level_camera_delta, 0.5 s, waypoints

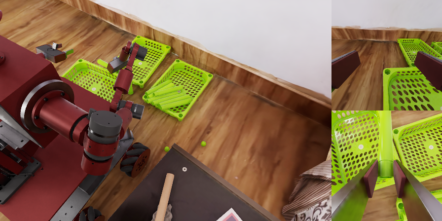R -285 998 990, -36 88 32, 72 4 70, 23. L -623 958 1136, 49 33 81, 86 -1 -52, 92. Camera 1229, 0 82 57, 100 0 0

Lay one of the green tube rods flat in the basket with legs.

R462601508525462513477 L500500500500500500500
